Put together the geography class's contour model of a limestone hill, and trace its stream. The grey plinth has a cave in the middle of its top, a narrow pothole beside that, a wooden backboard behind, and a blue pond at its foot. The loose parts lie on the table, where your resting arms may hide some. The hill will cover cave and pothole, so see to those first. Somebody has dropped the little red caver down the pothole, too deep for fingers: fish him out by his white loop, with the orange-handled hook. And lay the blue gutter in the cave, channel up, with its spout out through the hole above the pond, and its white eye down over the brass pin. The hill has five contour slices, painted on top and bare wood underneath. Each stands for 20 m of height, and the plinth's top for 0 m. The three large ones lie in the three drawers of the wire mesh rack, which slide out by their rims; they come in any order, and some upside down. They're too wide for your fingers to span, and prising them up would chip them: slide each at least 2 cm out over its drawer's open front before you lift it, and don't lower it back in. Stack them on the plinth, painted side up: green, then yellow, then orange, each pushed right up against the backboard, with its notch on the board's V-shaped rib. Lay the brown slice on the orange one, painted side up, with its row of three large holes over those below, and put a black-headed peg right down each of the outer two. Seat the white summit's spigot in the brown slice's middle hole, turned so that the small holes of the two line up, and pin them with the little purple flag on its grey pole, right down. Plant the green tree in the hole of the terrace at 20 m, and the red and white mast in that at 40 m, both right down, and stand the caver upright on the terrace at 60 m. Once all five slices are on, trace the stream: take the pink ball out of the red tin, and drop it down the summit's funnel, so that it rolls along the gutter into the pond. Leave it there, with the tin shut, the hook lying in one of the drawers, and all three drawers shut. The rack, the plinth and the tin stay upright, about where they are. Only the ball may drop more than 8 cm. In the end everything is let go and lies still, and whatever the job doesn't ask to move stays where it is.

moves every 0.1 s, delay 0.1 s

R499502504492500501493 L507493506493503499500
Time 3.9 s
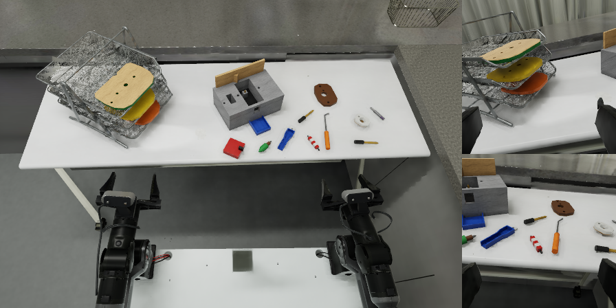C561 R582686335494523597599491508100 L437677333498510599598517500100

R497504508484500501493 L514486512486507498500
R496502511480500502490 L521474518483510497500
R496495512481500502493 L526461522486511496500
R496494511485500501500 L523463520490509496500
R496496512486500501492 L523464520491507495500
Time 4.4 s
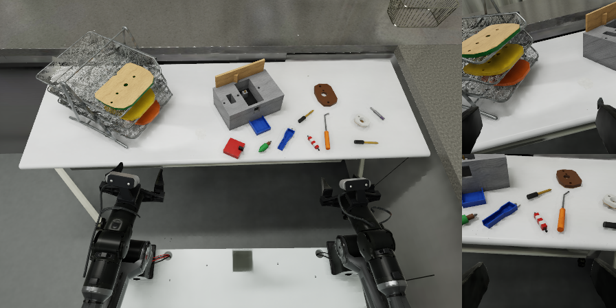C561 R581690337493544590599496510087 L443673337508530595598516487100

R494497513486500502493 L525464522491507495500
R493497515485500502500 L527461524491507495500
R495496511490500502500 L520469517495505496500
R496497513490501501492 L520469517496504495500
R496499516488502501492 L523466519495505495500
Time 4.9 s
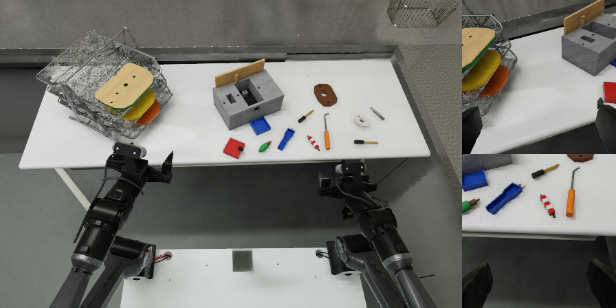C561 R579691341491560579599500511079 L451663345517542589597510476100

R495499519486502501500 L527460522494506494500
R496498514490502500500 L521468516497504495500
R494500520487503500493 L513478508500503497500
R491504527483505501493 L507486503
R488505535481508501490 L504487503
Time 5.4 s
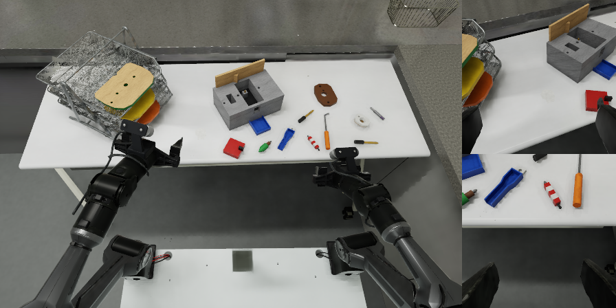C561 R576693347492574567600504507068 L458656350524548584596503471100

R487506538481509501493 L504486503
R491504529486508500500 L503486502
R492504529488509499500 L503488502
R491505532489511498500 L502493501
R491504533489512498500 L501497500
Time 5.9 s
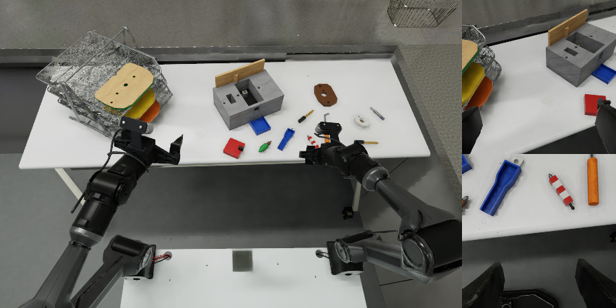C561 R570697361497587549600507494061 L458653351524546585596503471100

R491504534491513497500
R491503534493514497500
R492502534494515496500
R493500535496516496500
R493499536497517495500
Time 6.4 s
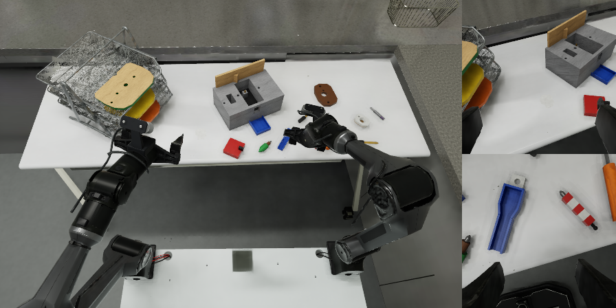C561 R562703377505592538597505475061 L459653351525546585596503471100

R494496534499517495500
R496494531500516495500
R499491526502515495500
R502488522502513495500
R504485517502511495500
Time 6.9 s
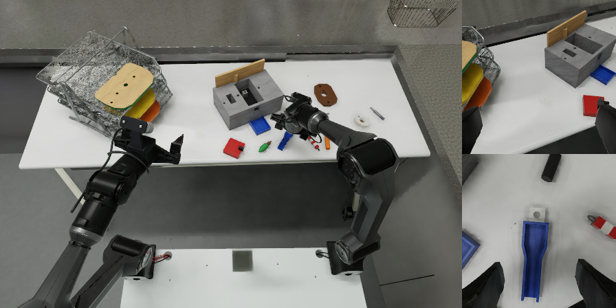C561 R556709391514593534589503455061 L459653351525546585596503471100

R506482513502509495500
R508479506502506495500
R510477501502504495500
R512476498502503495500
R512476498502502495500
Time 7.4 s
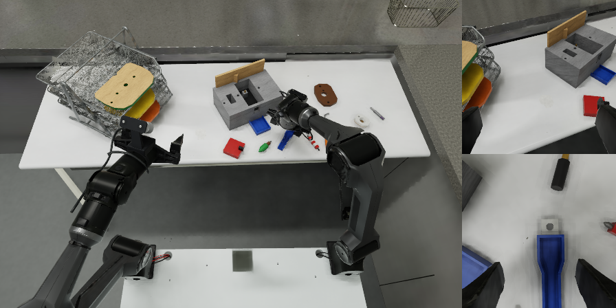C561 R554711396517593533585503448061 L459653351525546585596503471100

R512476498502501495500
R512476498501501495500
R510478498501501496500
R507483498
R505495498
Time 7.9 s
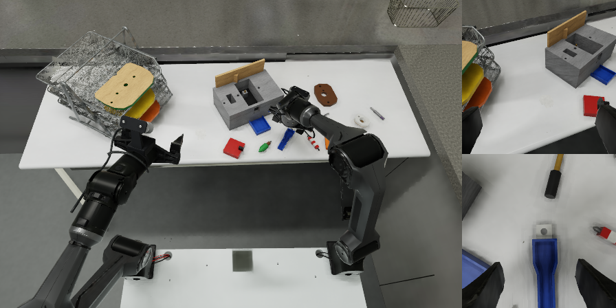C561 R556707396521592534585501447061 L459653351525546585596503471100

R502504499
R501509499
R501512499
R500515499
R500516499
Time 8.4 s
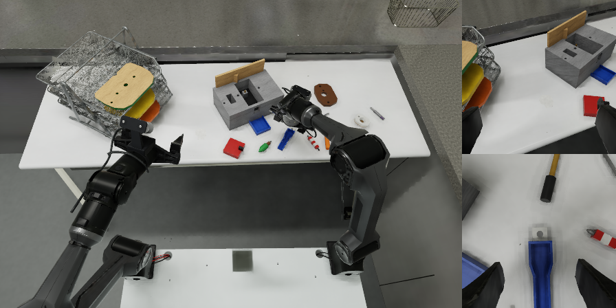C561 R557706396522591535585500447061 L459653351525546585596503471100

R500515499
R500513499
R500511499
R500510499
R500509498
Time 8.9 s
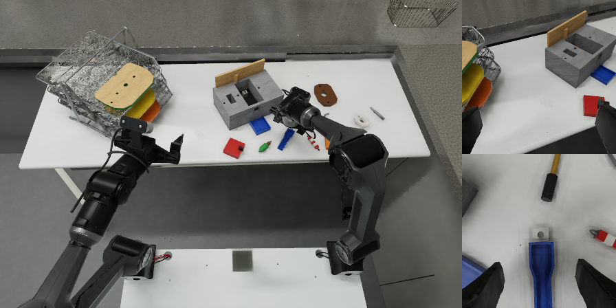C561 R557708396522591535585500447061 L459653351525546585596503471100

R500509498
R500507498
R500504499
hold
hold
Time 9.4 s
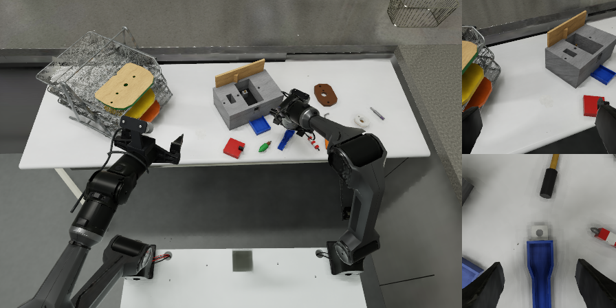C561 R557710395522591534585500447061 L459653351525546585596503471100

hold
R502511503500500500494
R503519505500500500494
R504523505
R505516504
R505512504
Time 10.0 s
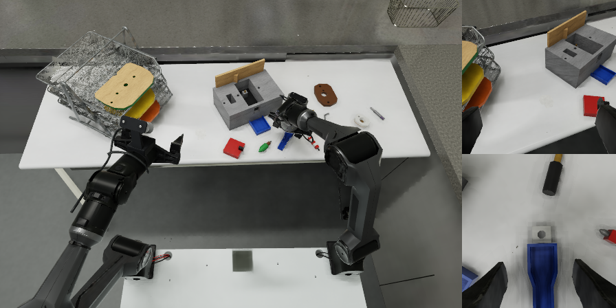C561 R557716396522592534585499448055 L459653351525546585596503471100

R505510504
R505510504
R505509503
R504507503
R504507502
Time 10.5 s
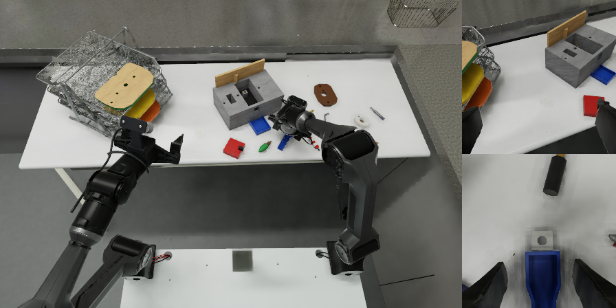C561 R557721398522591534585499448055 L459653351525546585596503471100

R504507502
R504507502
R504504502
R504501501
R504499501
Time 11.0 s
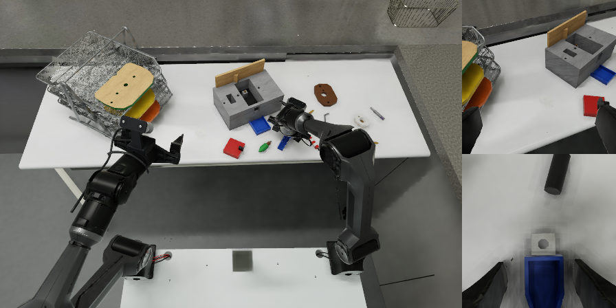C561 R558724398522591534585499448055 L459653351525546585596503471100

R504499501
R503499500
R503498500
R503499500
R502499500
R501499500500500500465
R500499500500499500465
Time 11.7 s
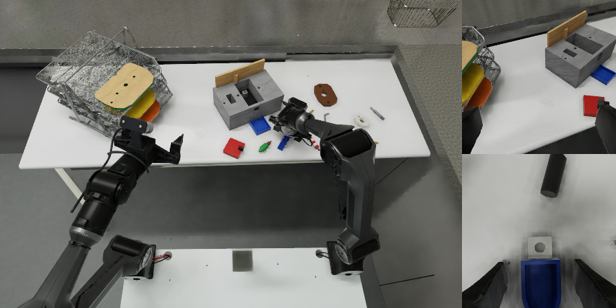C561 R559724398522591534585500447048 L459653351525546585596503471100

R500499500500499500479
R500499500501500501491
R500499500501500501491
R500499500500500500491
hold
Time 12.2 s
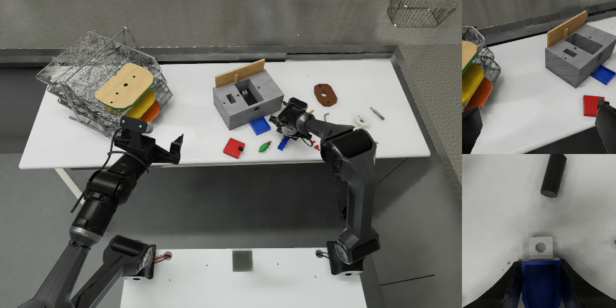C561 R559724398521591535585500447029 L459653351525546585596503471100

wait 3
R499483500
R499468501501499500490
R491452507504494502490
R482444514508489505490
R474443520510483505490
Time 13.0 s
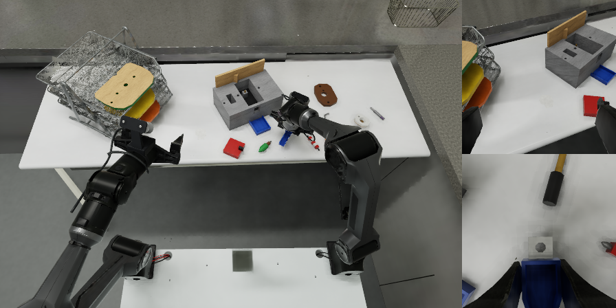C561 R558714399520591537587501450029 L459653351525546585596503471100

R469444524512480505490
R466449527512478504490
R463453528512477504490
R460457530513476503490
R459460531514476502490
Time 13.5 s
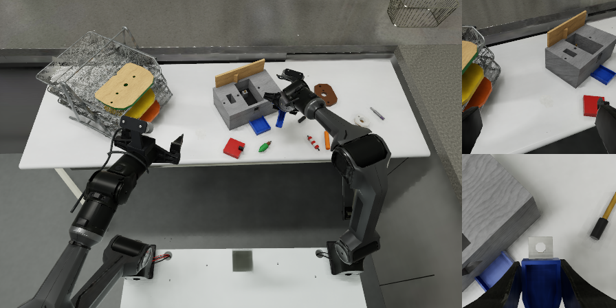C561 R548695409503586551596511475029 L459653351525546585596503471100

R458464532514476501490
R456467533515476501490
R456469533516476501490
R456470533517476501490
R466475525514483502490
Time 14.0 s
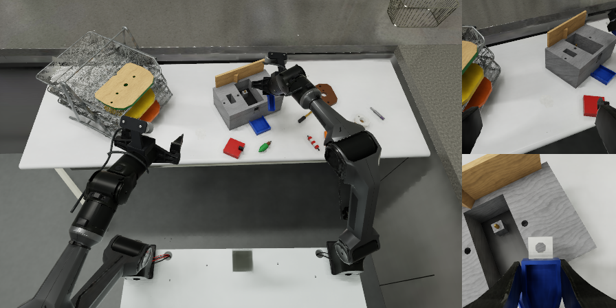C561 R534685420487580559599510508029 L459653351525546585596503471100

R465478525514483502490
R461478529516482501490
R458481532517480500490
R460484529517482501490
R465484525516485502490
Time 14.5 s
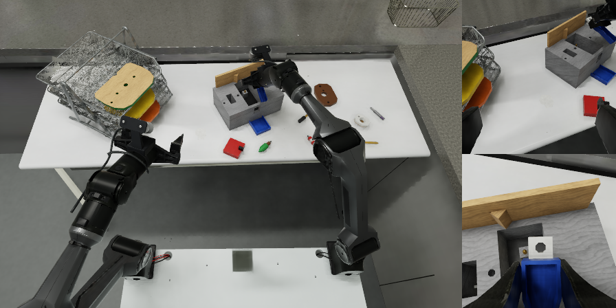C561 R524686429476575562594503533029 L459653351525546585596503471100

R473480518513490504490
R480475512511494506490
R485471508510497507490
R487470507509499507490
R487471507509499507490
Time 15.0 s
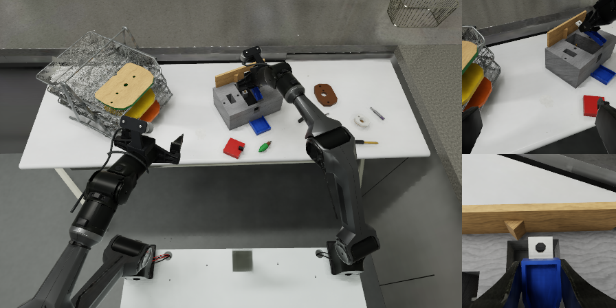C561 R519689433471573562590498544029 L459653351525546585596503471100

R487471507509499508490
R489476505508499507490
R493481504506500505490
R496486502504500502490
R499499501
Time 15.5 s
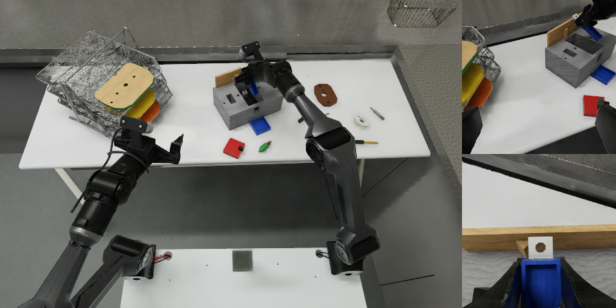C561 R516684434467567566590501544029 L459653351525546585596503471100

R500507501
R501512501
R501511500
R501511500
R501511500
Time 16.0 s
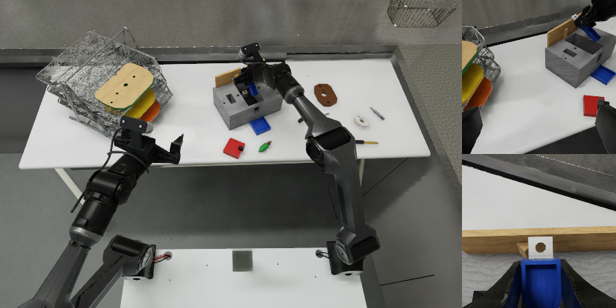C561 R515685435466565568590501544030 L459653351525546585596503471100

R501512500
R501513500
R501514500
R501512499
R501509499
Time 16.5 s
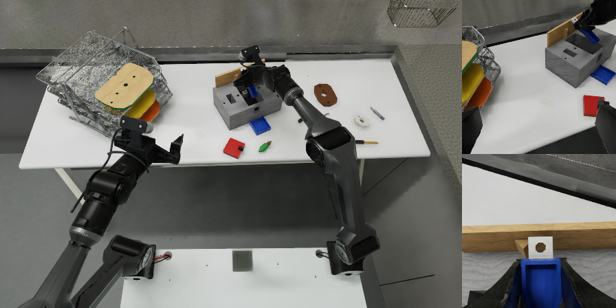C561 R515687435466565568590501544030 L459653351525546585596503471100

R501507499
R501506499
R501506500
R501505499
R501504500
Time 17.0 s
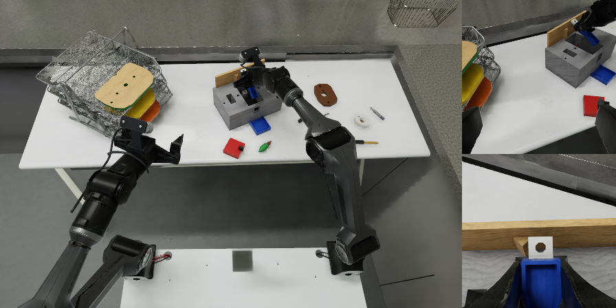C561 R515688435466565568590501544030 L459653351525546585596503471100

R500504500
R500502500
R500502500
R500502500
R500502500
R500502500
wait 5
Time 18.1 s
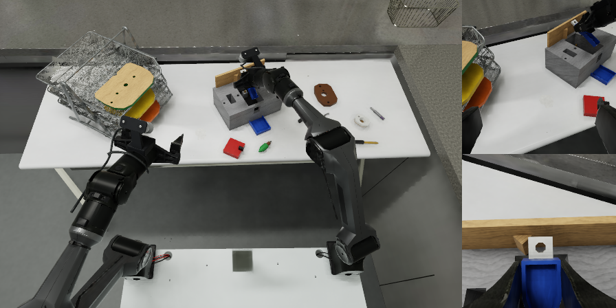C561 R515689435466566568590501544030 L459653351525546585596503471100

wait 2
R501506501499500499490
R501512501498500498490
R500517502496500497490
R500519502495500497490
R500511501496500498490
R500509500496500498490
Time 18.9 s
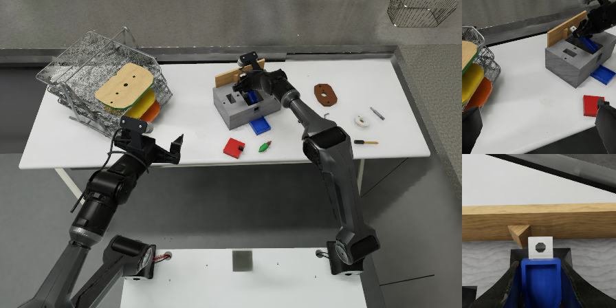C561 R515696435468569565590500544030 L459653351525546585596503471100

R500507501496500498490
R500508501496500498490
R500506500497500499490
R501505499497500499490
R501504500
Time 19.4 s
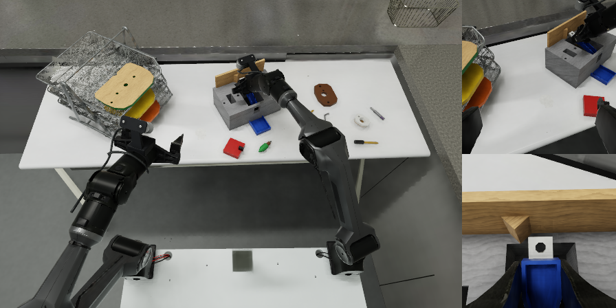C561 R515700435470573561590500544030 L459653351525546585596503471100

R501504500497500499490
R501505500497500498490
R501504499497500499490
hold
hold
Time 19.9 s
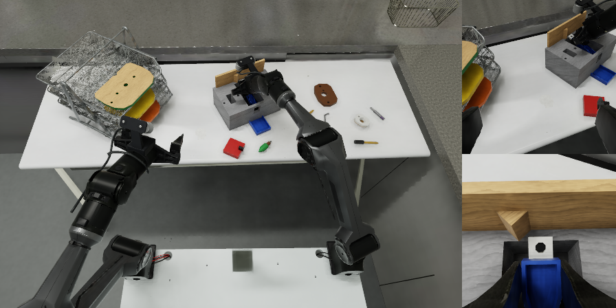C561 R515703436470575560590500545030 L459653351525546585596503471100

hold
hold
hold
hold
hold
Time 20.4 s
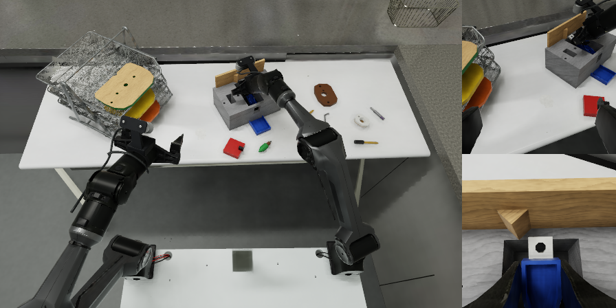C561 R515703435471575559589500545030 L459653351525546585596503471100

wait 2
R502499501
R504497501
R504498501
R503498501
R503498501
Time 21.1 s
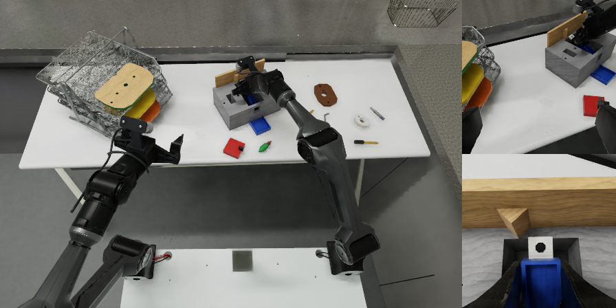C561 R515703435470576558589500545030 L459653351525546585596503471100

R503498501
R503498501
R503498501
R504499498499501500490
R505501495
R504502493497501499490
R503501492497500499490
R503501492497500499490
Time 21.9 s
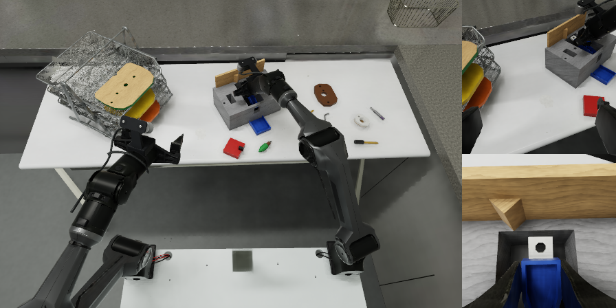C561 R517703434471577557590500544030 L459653351525546585596503471100

R504502489496500498490
R504502490495500498490
R505504487494500498490
R507505485493500497490
R506505485493500497490
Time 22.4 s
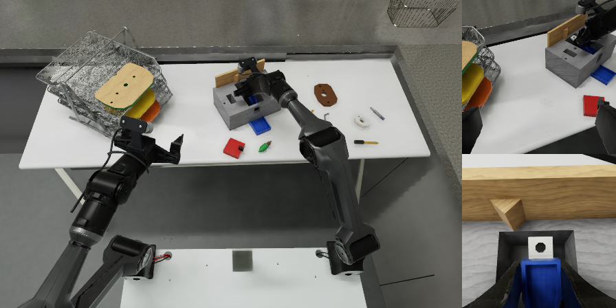C561 R517703434471576558590500545030 L459653351525546585596503471100

R505505487493501497490
R505505488493501498490
R505505488494500498490
R505505488494500497490
R505505489494500497490
R505505489494501498490
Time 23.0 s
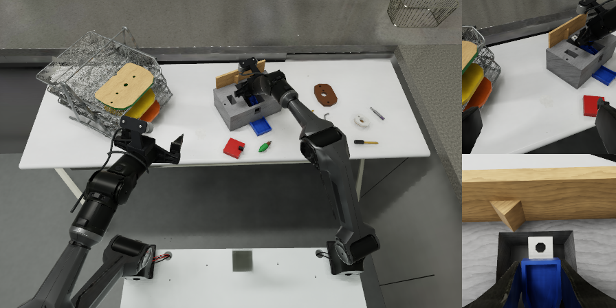C561 R517703433471577557589500545030 L459653351525546585596503471100

R505505489494501498490
R504505490495500498490
R504505491495500498490
R503506492495500498490
R503506492495500498490
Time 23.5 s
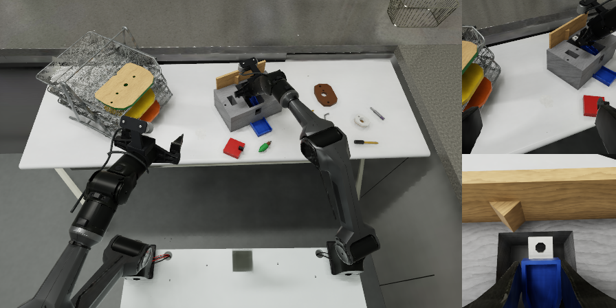C561 R518703433472578556589500545030 L459653351525546585596503471100

R503506492495500498490
R503506492495500498490
R503506492495501498490
R503505493496501499490
R502504494496500499490
R502504494497500499490
R502505494497500499490
R502505495497500499490
R502505494496500499490
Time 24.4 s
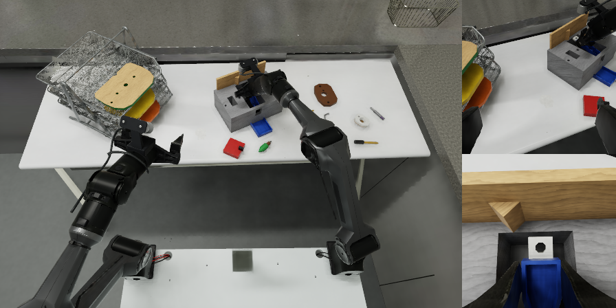C561 R518703432472578556589500545030 L459653351525546585596503471100

R502505494496500499490
R503505494496501498490
R502505495497501499490
R502505495497500499490
R502505495497500499490
R500503497499500500490
R498501499501500501490
R498502499
R496501501502499501490
R494500503503499502490
R494499503503499502490
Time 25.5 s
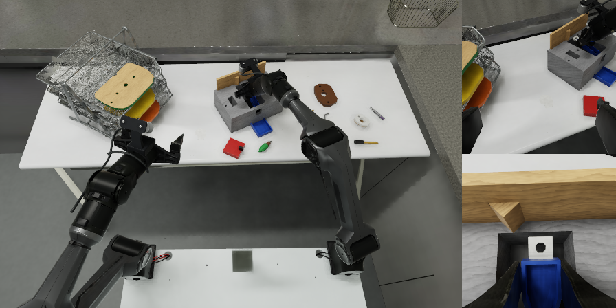C561 R518703432472578556589500545030 L459653351525546585596503471100

R495500503503499502490
R495500503503499502490
R495500503503500502490
R495500503503500502490
R495500503503500502490
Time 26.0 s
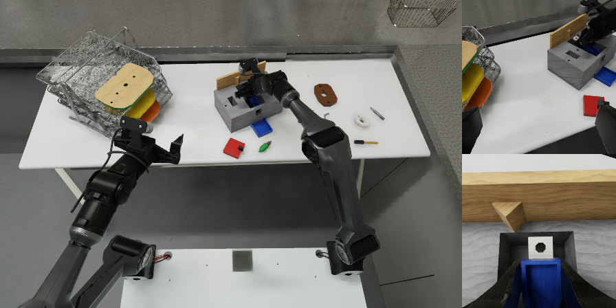C561 R518702432471577556589500545030 L459653351525546585596503471100

R495500503
R496498503
R496497503
R497498503
R498498502
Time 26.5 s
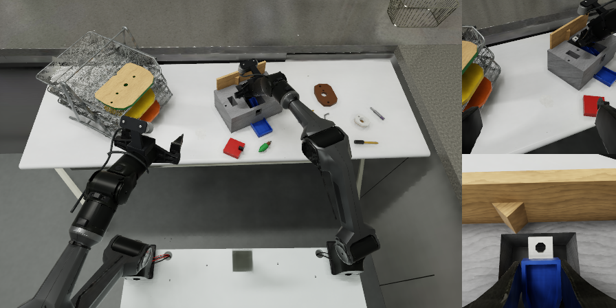C561 R517703432470576557589501545030 L459653351525546585596503471100

hold
hold
hold
R499501501
hold
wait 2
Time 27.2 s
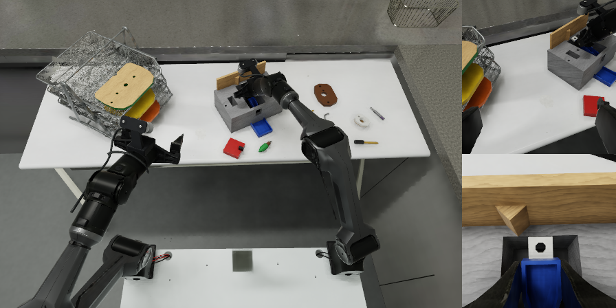C561 R517703432470576558589501546030 L459653351525546585596503471100

R501500498499500500490
R502501496498500499490
R504502493497500498490
R505503491496500498490
R506504489495500498490
R507503489495500498490
R506501491496500498490
R506501491496500498490
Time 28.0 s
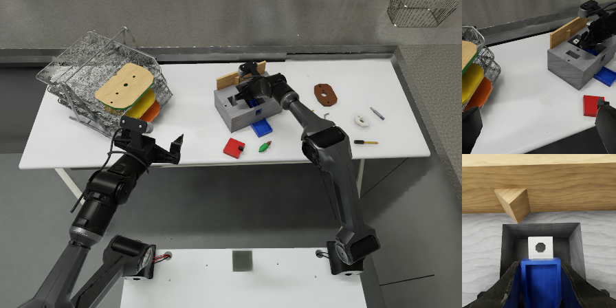C561 R518705430471578555589501546030 L459653351525546585596503471100

R507502490496500498490
R506502491496500498490
R505501494497501498490
R504500495
R504500496
